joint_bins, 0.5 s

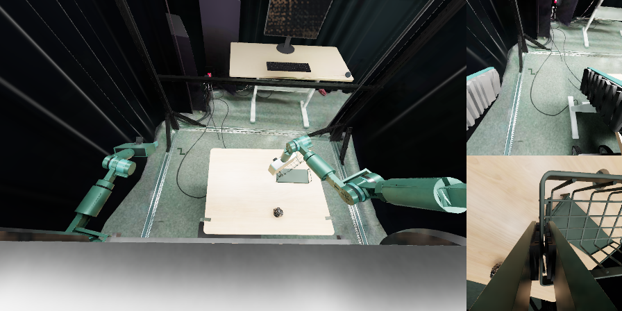R joints -72 83 78 -58 6 73 -12, 453 -290 167, 6 -8 -99, 57 -82 10, 6. L joints 80 88 -94 -78 10 41 -18, 544 465 296, 73 -1 -68, 1 -100 2, 80. Torso joints 126. Base. Camera 60 1 1055, 48 -2 -88, 1 -100 2

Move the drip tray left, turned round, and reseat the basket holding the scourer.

123 119 104 110 144 129 74 0 128 128 128 128 128 128 128 255 128 128 128 128
